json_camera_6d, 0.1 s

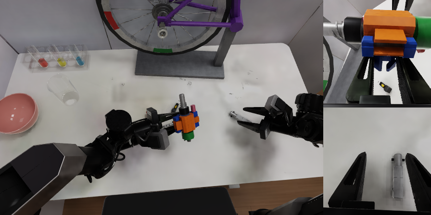R 274 29 668, -76 -18 63, 52 -74 41, 50. L 49 36 576, 92 -27 28, 20 95 25, 30. Camera 696, 0 -42 -91
{"right": {"position": [0.274, 0.029, 0.668], "rotation": [-0.392, -0.644, -0.657, 0.525, -0.743, 0.415], "gripper": 0.050}, "left": {"position": [0.049, 0.036, 0.576], "rotation": [0.336, 0.174, -0.926, 0.204, 0.946, 0.252], "gripper": 0.030}}

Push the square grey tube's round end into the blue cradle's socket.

{"right": {"position": [0.309, 0.042, 0.701], "rotation": [-0.412, -0.620, -0.668, 0.568, -0.748, 0.343], "gripper": 0.050}, "left": {"position": [0.049, 0.036, 0.577], "rotation": [0.336, 0.174, -0.926, 0.204, 0.946, 0.252], "gripper": 0.000}}
